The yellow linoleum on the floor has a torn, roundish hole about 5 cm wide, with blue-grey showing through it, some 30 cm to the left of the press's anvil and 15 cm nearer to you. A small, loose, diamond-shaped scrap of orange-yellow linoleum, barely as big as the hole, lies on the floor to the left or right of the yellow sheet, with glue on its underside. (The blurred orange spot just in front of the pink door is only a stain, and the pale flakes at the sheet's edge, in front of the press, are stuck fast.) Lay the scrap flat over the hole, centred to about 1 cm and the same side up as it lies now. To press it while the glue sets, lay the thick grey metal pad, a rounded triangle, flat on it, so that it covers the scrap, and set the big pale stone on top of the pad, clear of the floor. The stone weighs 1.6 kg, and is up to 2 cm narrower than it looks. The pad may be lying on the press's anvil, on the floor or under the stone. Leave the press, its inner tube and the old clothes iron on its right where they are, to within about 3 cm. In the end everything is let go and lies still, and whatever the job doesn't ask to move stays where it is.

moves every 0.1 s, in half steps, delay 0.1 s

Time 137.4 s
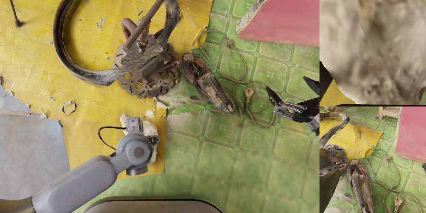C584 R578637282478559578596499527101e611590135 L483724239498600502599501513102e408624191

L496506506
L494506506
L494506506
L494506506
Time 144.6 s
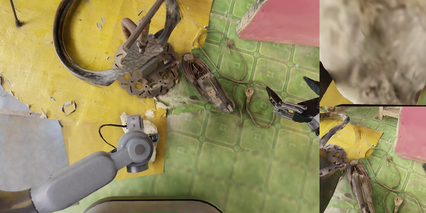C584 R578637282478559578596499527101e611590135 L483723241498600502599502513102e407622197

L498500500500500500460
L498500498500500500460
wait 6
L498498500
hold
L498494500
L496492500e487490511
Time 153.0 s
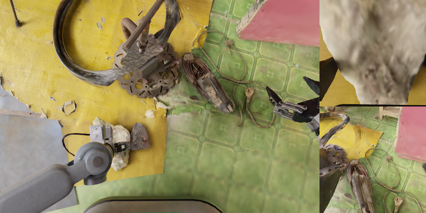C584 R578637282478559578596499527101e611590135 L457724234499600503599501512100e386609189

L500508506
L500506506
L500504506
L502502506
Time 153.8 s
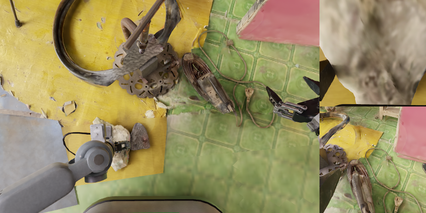C584 R578637282478559578596499527101e611590135 L456726235499600502599501511100e386610190

L502498504
L502498504
L502498504
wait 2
L500498504
L498498506
L498498506
L498498504
L498498504500498500460
L498498502500498500460
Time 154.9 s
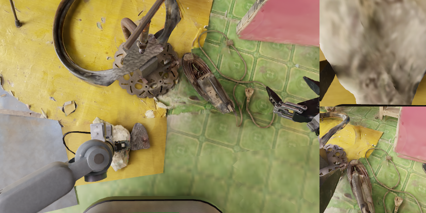C584 R578637282478559578596499527101e611590135 L456726235498600502599501511100e387610190

L500498502500498500460
L500498502500500500460
L500498502500500500460
hold
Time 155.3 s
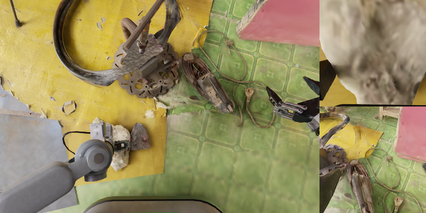C584 R578637282478559578596499527101e611590135 L456726235498600502599501512099e386610190

L500496502
L500494502
L500492502
L500490504
L502488504
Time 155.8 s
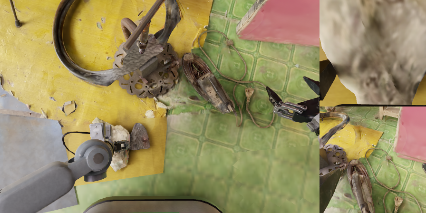C584 R578637282478559578596499527101e611590135 L456726235498600502599502512098e386610190

L504488506
L506490506
L504492506
L504494506
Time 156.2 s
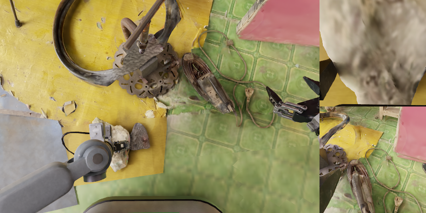C584 R578637282478559578596499527101e611590135 L456725235498600501599502512098e386610190

L504496506
L504496506
L502496506
L502496506
L502496504
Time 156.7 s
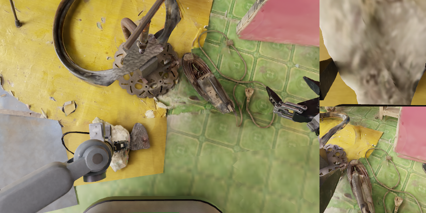C584 R578637282478559578596499527101e611590135 L456724235498600502599502512098e386609190

hold
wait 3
L498500500
L494500498
L484500495500502500490
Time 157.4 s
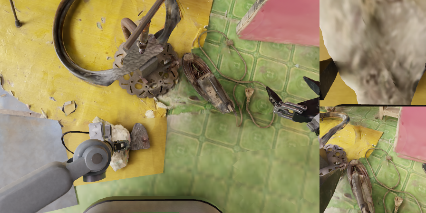C584 R578637282478559578596499527101e611590135 L456724235498600502599501512098e385609190

L476500493
L471502488500504502490
L471502486
L483502489498504500490
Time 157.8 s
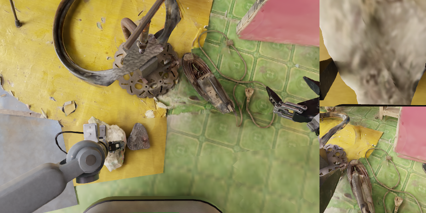C584 R578637282478559578596499527101e611590135 L451724235498600503599502510098e383606189

L485504487
L485502489500504500490
L479502491
L485504489
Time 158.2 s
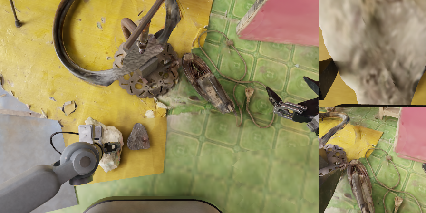C584 R578637282478559578596499527101e611590135 L447724234498600503600501508098e380604188

L491504487
L489504487498502500490
L483506489
L487508489
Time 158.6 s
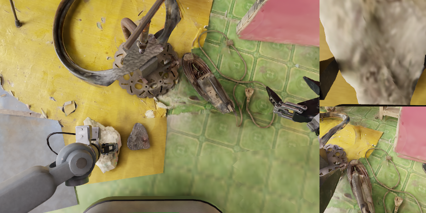C584 R578637282478559578596499527101e611590135 L446724234499600503600501507097e379603188

L489510489
L489510489
L489510491
L489510491
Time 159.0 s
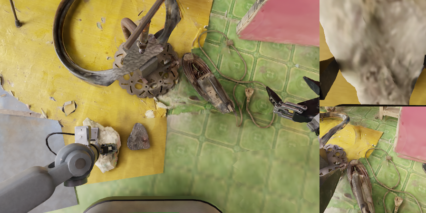C584 R578637282478559578596499527101e611590135 L445724233499600503600501506097e378602188

L490508493e498496508
L490508493e498496508
L488508493
L490508493
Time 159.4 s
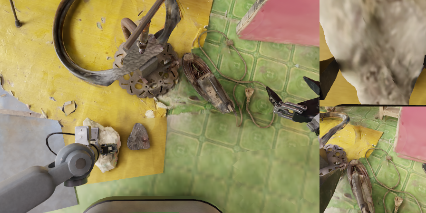C584 R578637282478559578596499527101e611590135 L445724233499600503600501506097e378602188

L490508493
L490508493
L490508493
L490508493500500502514
L490506493500500502505
L492506494
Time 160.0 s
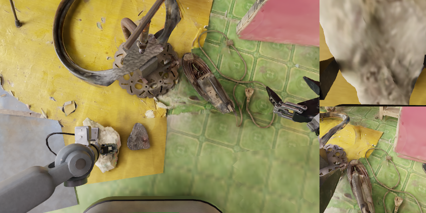C584 R578637282478559578596499527101e611590135 L445724233499600503600501506098e378602189

L493504492
L494502494
L496502494
L498494494
L501488492
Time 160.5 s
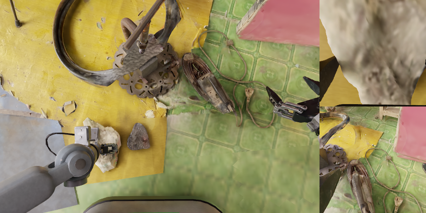C584 R578637282478559578596499527101e611590135 L445724233499600503600501506101e378602188

L502476494
L504466494
L514458497
L526456498504500498500
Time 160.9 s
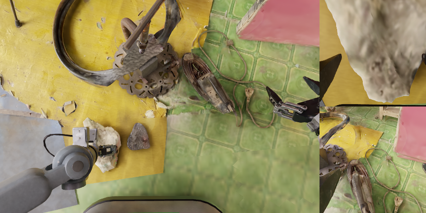C584 R578637282478559578596499527101e611590135 L444719232497600503600503506101e377600188

L540462501508498499500
L548470497508498499500
L566484496510498499500
L574492499512496499500
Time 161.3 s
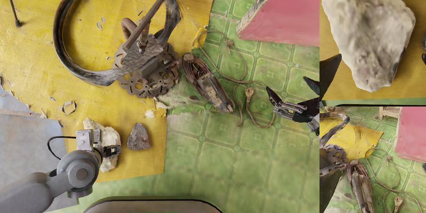C584 R578637282478559578596499527101e611590135 L450712234496599509600503509101e378602188

L581498493510496499500
L576500495512496499500
L572508495512496499500
L565516492510496501500
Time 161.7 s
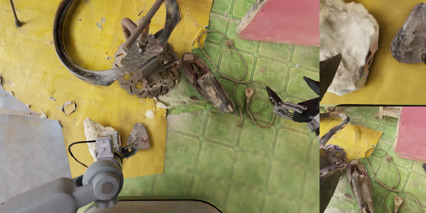C584 R578637282478559578596499527101e611590135 L465711236495598520599502513101e387610188

L541512493
L533516492504498500500
L530518498508498501500
L537520488506500500500e533524482
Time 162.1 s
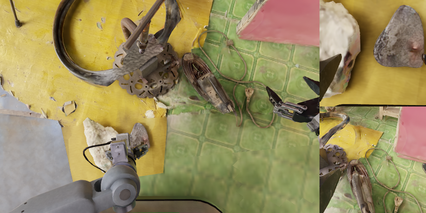C584 R578637282478559578596499527101e611590135 L473714237494596526599502516101e394616188

L521514489e521516483
L517512491500498498500
L514512499504498500500
L518514495
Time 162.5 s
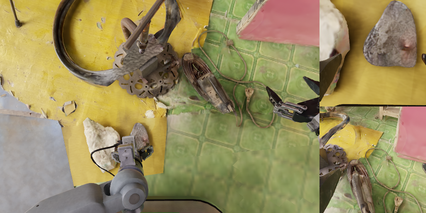C584 R578637282478559578596499527101e611590135 L477716236493596529599502517101e398619186

L517514491500500500500
L512510495
L514510495502500498500
L516512495
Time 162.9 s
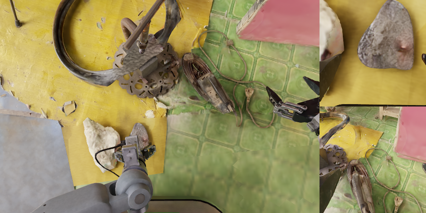C584 R578637282478559578596499527101e611590135 L479718237492595530598502518101e401621186

L513510491
L508504493
L506500492e505504488
L506500492e505504488
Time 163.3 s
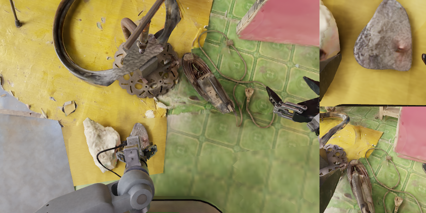C584 R578637282478559578596499527101e611590135 L480720237492595531598502518101e402622185

L506500496
L504498500
hold
hold
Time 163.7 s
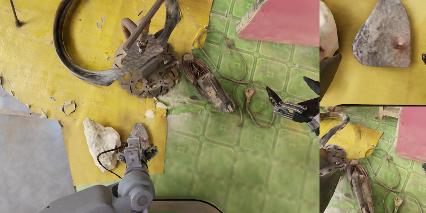C584 R578637282478559578596499527101e611590135 L480720236493595531598502518101e402622184

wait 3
L500504502502498500500
L502510504
L498514504
L496514506500496502500
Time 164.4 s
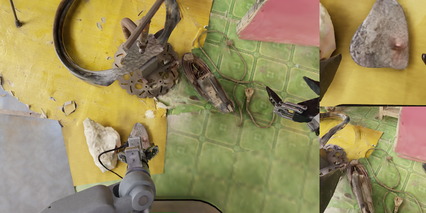C584 R578637282478559578596499527101e611590135 L481721236493595531598501518101e403623184

L496514506
L498514506
L496514506500496500500
L498514508
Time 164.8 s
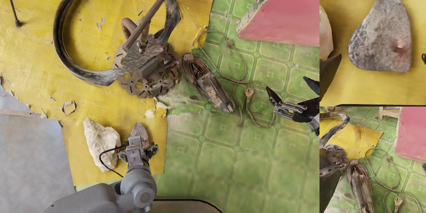C584 R578637282478559578596499527101e611590135 L481723237492595531598502520101e405623184

L496514506
L496516506e508506493
L496516508e510506493
L494516504
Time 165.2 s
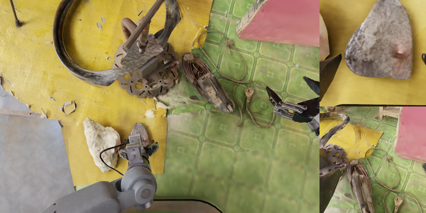C584 R578637282478559578596499527101e611590135 L481726239492595531598501521101e406624183

L494516504
L496516504
L496510504
L496504504
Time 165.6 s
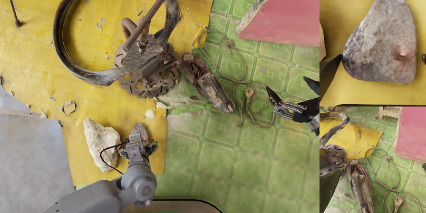C584 R578637282478559578596499527101e611590135 L481728239492595531598501521101e407625183

L498500504
L498500504
L496500504
L496500504
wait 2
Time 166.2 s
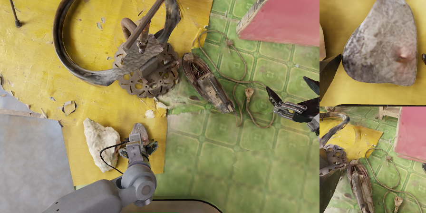C584 R578637282478559578596499527101e611590135 L481729239492595531598501521101e407625183

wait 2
L498500500500500502460
L498500500500500502460
L502500500500500500460
L504500498500500500460
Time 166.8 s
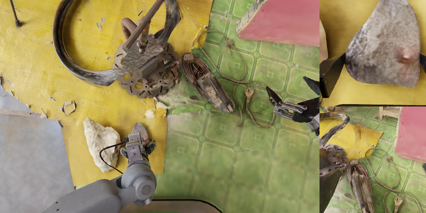C584 R578637282478559578596499527101e611590135 L480729239491595531598502521091e407625183

L504500498500500500460
L504498500500500500460
L504490500
L504482500
L504466500
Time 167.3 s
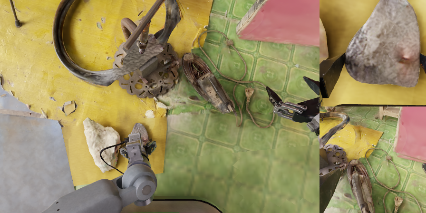C584 R578637282478559578596499527101e611590135 L480728239491595531598502521091e407625183

L500456500
L502462504
L502472504e495498488
L500484502e497500486
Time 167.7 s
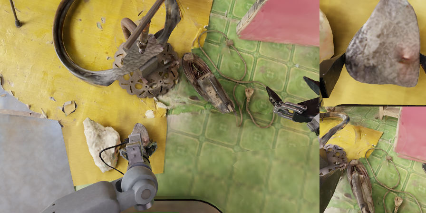C584 R578637282478559578596499527101e611590135 L481721239491595531598502521091e406624183

L498494500
hold
hold
hold
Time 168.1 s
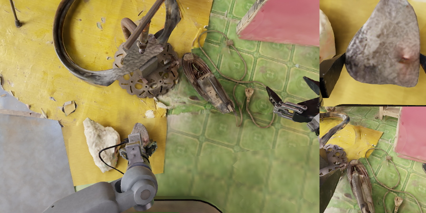C584 R578637282478559578596499527101e611590135 L481720239491595531598502521091e405624182

L496488502
L494480504
L486468507
L479458509500498498490
L469452518
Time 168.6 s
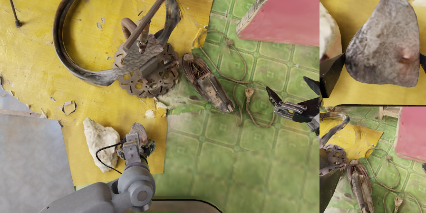C584 R578637282478559578596499527101e611590135 L478716240491595531598502521091e403623182

L463452522502498500490e469482488
L450462527502496500490e467480486
L446474525
L438488528
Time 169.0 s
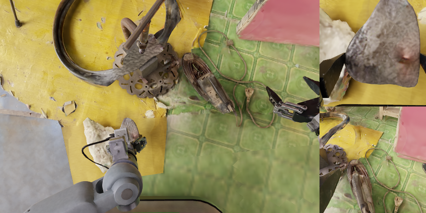C584 R578637282478559578596499527101e611590135 L470708244491595531597502523091e396619180

L438494530500498500490
L436496532502496500490
L436496534
L436498532500496500490
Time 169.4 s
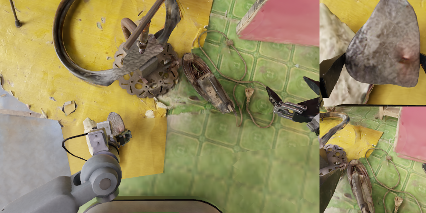C584 R578637282478559578596499527101e611590135 L457707249491595531597502525091e388612180

L434498532e473476490
L432498534e475476488
L430500528
L430500528500496502490
